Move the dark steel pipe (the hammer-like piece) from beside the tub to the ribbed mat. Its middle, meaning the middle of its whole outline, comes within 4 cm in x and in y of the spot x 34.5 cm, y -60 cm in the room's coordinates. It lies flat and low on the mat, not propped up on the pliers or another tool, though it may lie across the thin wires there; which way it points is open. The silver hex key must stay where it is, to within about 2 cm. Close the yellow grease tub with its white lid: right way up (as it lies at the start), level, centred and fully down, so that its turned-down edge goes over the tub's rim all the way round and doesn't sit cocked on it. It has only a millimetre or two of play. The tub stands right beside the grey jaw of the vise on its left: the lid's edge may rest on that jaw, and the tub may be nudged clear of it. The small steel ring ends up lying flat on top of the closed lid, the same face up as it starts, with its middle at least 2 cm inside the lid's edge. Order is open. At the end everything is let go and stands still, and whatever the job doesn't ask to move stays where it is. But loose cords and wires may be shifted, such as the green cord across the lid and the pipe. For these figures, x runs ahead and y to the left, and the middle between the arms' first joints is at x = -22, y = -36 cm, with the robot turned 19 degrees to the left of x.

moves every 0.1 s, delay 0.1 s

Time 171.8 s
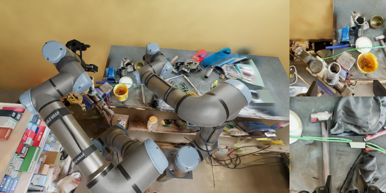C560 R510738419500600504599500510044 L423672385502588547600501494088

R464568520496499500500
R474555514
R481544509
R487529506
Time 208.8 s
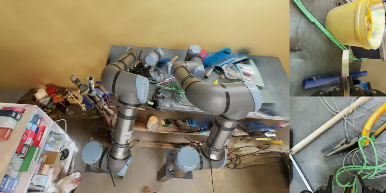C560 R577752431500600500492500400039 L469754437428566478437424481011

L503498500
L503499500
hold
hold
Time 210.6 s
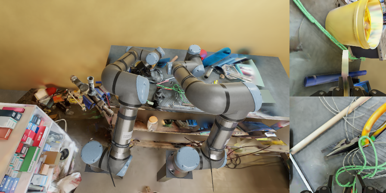C560 R577752431500600500492500400039 L471752437428565478437424481011

L507443511497494509490
L507436506496492511490
R492503506 L508439490494487514490
R485506511 L507444476493484517490
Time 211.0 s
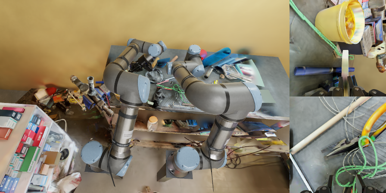C560 R577752431500600500492500400039 L472740440425560473443420480010

R474511520 L507463458492481518490
R465515526 L507479446491479518490
R462519529 L502495439491479517490
R460521529 L497505436491479516490
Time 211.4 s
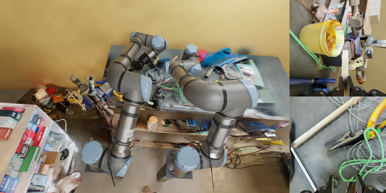C560 R572755435500600500492500400039 L473730432423547458458412478010

R466520524 L489511443493482513490
R472519518 L481514451494485510490
R481514512 L478513464495489508490
R488509507 L478509473497492505490
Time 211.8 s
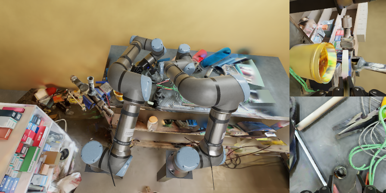C560 R563759440500600500492500400039 L472733418426535443472406479010

R493505505 L484505483498494503490
R497503503 L490503490499496502490
R498502502 L494500495
R499501502 L497499497
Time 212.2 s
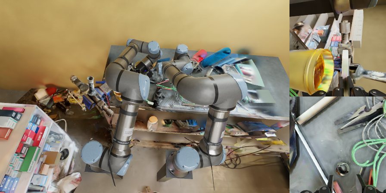C560 R561761441500600500492500400039 L468735413428531438476405480010

L498498499
L499498499
L499498500
hold
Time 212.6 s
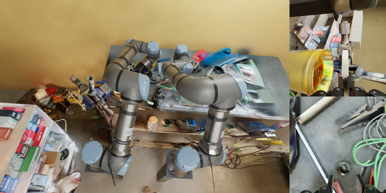C560 R561761442500600500492500400039 L467735412428531438477405480010

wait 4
R500504499500505500500 L502508500
R500508499500510500500 L504516499499501501490
R500515499500517500500 L504521499
R501521499500522500500 L504525498
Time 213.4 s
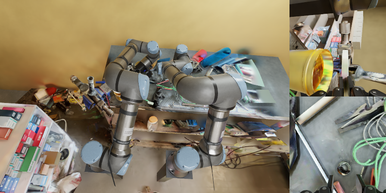C560 R561762442500600500488500401039 L467735412428531437477405480010

R501524499500520500500 L504523498
R500526499500516500500 L504521498
R500524499499510500500 L504518499
R500523499499506500500 L504515500
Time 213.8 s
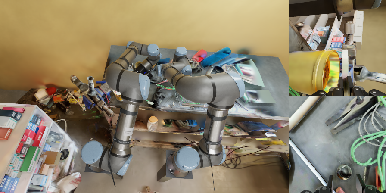C560 R561767442500600500472500404039 L467740412428530437477405480010

R500520499 L505512501
R500519499 L506509502
R500514499 L507507503
R500510499 L508506504
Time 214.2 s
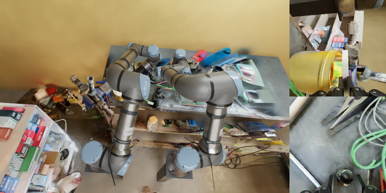C560 R561772442500600500469500405039 L468743412428530438478404481010

R500506500 L507505503
R500503500 L506504502
R500502500 L504504501
L503503500
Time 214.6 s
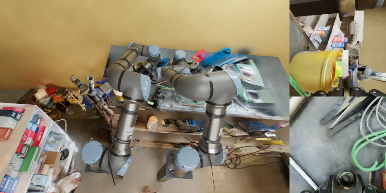C560 R561774442500600500469500405039 L469743413428529437478404481010

L503503500
L503503499
L503503499
L503503499
L502503499
L500502499
L500502499
L500502499
hold
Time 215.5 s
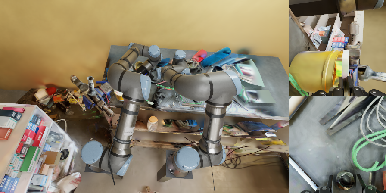C560 R561774442500600500469500405039 L470744413428529438478404481010

hold
L500501499
L499500498
hold
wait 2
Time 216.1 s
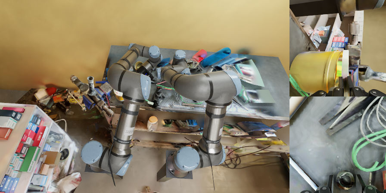C560 R561774442500600500469500405039 L469744413427529438478404481010

hold
hold
hold
hold
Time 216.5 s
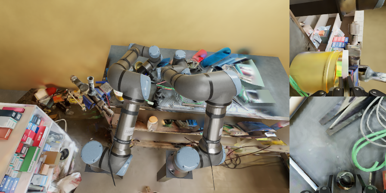C560 R561774442500600500469500405039 L469744413427529438478404481010

hold
hold
hold
R500499499500500500461 L500500501500500501514
R500499499500500500461 L500500501500500501508
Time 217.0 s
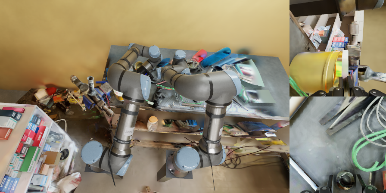C560 R561774442500600500469500405039 L469744413427529438478404481010

R500498499500500500461 L500500501500500501508
L500501501500500500508
R500498500500500500473 L504500503
R500498500500500500473 L508499506
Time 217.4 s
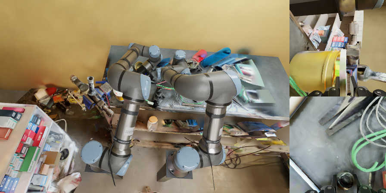C560 R561774442500600499469499405027 L469743413427529438478404481019

R500498500500500500473 L512497509
R500498500 L514496510
R500498500 L511497508
R500498501 L508498505
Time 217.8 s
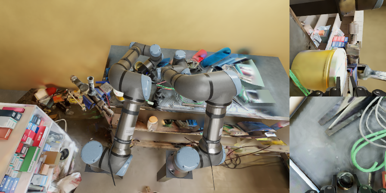C560 R561774441500600499469499405027 L471743415427529438478404481018

R500498501 L505499502
L503500501
hold
hold
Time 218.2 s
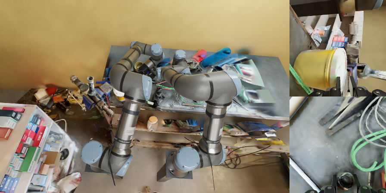C560 R561773441500600499469499405027 L473742416427529438478404481018

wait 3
L496493500502496498500
L494485501505492496500
R500500500 L488469504510483491500
L482454506515476487500
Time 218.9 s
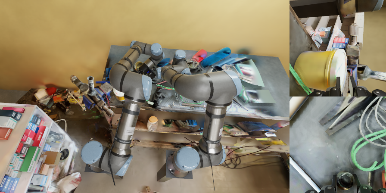C560 R561773442500600499469499405027 L473741416429531436477405479018

R500499500 L476440506522473482500
L471430504528471479500
R501489500 L465424499534476477500
R501478500 L460421494538480476500
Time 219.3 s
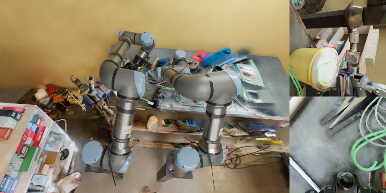C560 R561773442500600499469499405027 L468729417449550430472413459018

R502457499 L456420489542485476500
R502439499 L454420486544488476500
R497423497500498500490 L451421483546490477500
R492412494500497500490 L450421480547490478500
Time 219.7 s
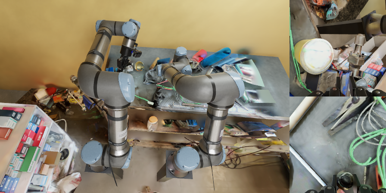C560 R561765442500600499469499405027 L459710415471579446465439429018

R475413488500493500490 L446424476547489479500
R459417483500489500490 L444426472547488481500
R440434476500485500490 L440431468546487483500
R426450471500481500490 L438435464545486484500
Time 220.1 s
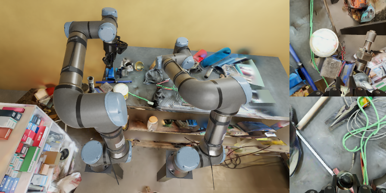C560 R556744439500600500473499404027 L446691409491598480465478409018

R416466468500479500490 L438443462541486487500
R410477466500477500490 L440450461538485489500
R406485464500476500490 L447460465531486491500
R405489464500476500490 L453467468526487493500
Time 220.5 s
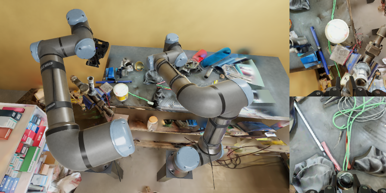C560 R537734432500600500490500401027 L432677400503599514476515404018

R404490464500476500490 L463476474520490495500
R404491464500476500490 L470482479516492497500
R404492463500476500490 L480488486511494498500
R404492463500476500490 L487492491507496499500
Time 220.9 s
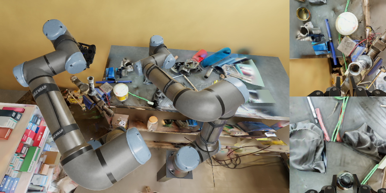C560 R514731424500600500510500401027 L422671393505594533486533407018

R404492463500476500490 L492495495503498500500
R404492463500476500490 L495497497
R403497466500477500490 L497498499
R403503468500478500490 L498499499
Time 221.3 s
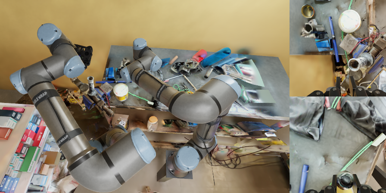C560 R491729415499600500530500404027 L420669392505593537488537408018

R412519475499483499490
R421532482499487499490
R436540490500492500490
R448544495500495500490
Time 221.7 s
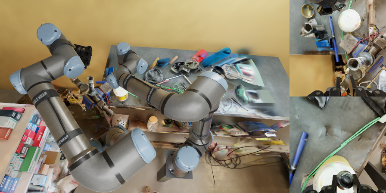C560 R470732408500600500544500410027 L420669392505593537488537408018

R463539498
R475534500
R485527500
R492522500
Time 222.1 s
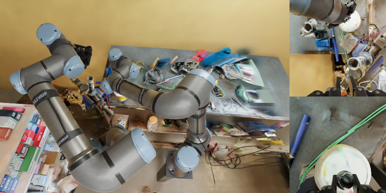C560 R460741407500600500547500412027 L420669392505593537488537408018

R496516499
R499511499
R499507499
R500505499
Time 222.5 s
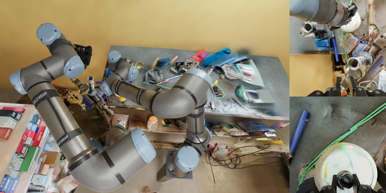C560 R459745407499600500547500412027 L420669392505593537488537408018

R500504499
R500503499
R500503499
R500502499
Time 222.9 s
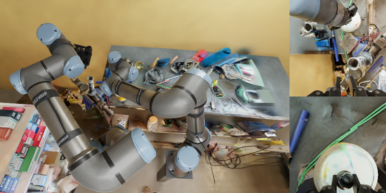C560 R459746407500600500547500412027 L420669392505593537488537408018

hold
hold
hold
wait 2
R500499500500500500517
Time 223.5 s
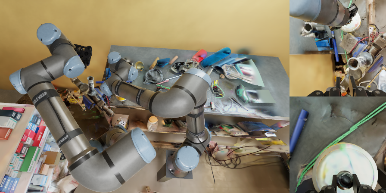C560 R459746407500600500547500412027 L420669392505593537488537408018

R500499500500500500517
R500498500500500500517
R500498500500500500517
R500488500500500500514
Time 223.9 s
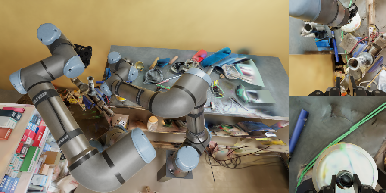C560 R459746407500600500547500412037 L420669392505593537488537408018

R500477501
R507456500
R514439499
R536434497
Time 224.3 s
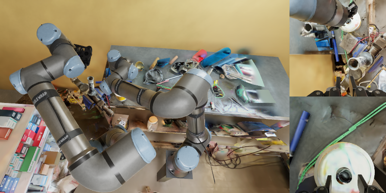C560 R459742407500600500547500412044 L420669392505593537488537408018

R555434495
R568442494
R576450493
R572460493
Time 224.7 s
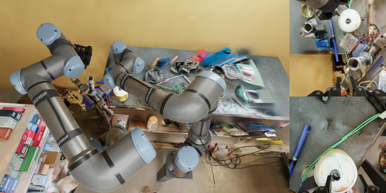C560 R470726406500600500547500412044 L420669392505593537488537408018

R566467493
R553475494
R542482495
R528488497
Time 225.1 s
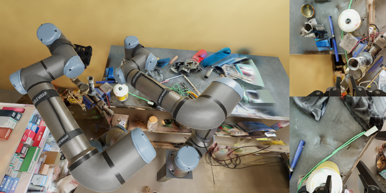C560 R485717405500600500547500412044 L420669392505593537488537408018

R518493498
R510497499
R506499500
R503500500
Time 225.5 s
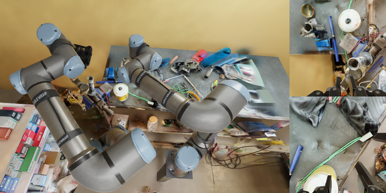C560 R490715405500600500547500412044 L420669392505593537488537408018

R502500500
hold
hold
hold
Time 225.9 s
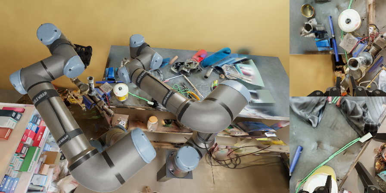C560 R491715405500600500547500412044 L420669392505593537488537408018

hold
hold
hold
hold
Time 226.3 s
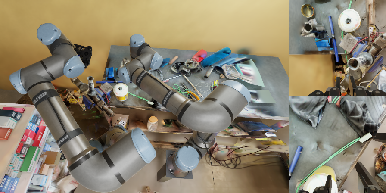C560 R491715405500600500547500412044 L420669392505593537488537408018

hold
hold
hold
hold
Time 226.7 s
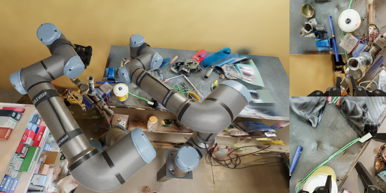C560 R491715405500600500547500412044 L420669392505593537488537408018

hold
hold
hold
hold
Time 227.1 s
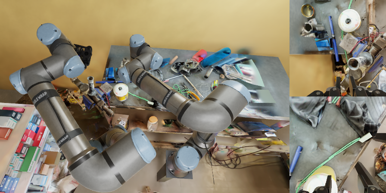C560 R491715405500600500547500412044 L420669392505593537488537408018

done
